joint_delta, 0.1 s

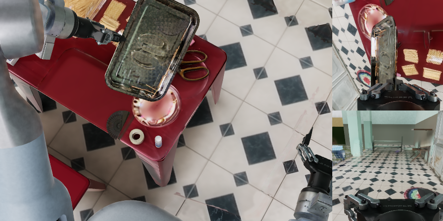R joints -73 82 33 116 6 -25 -6, 547 -221 158, 96 11 -24, 12 -99 2, 103. L joints 102 64 4 -97 28 6 -54, 481 381 195, 47 -46 -76, 21 89 -41, 7. Camera 122 26 1210, 23 14 -96, 52 -85 0

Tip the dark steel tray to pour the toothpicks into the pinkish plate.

L502511493504512517501493
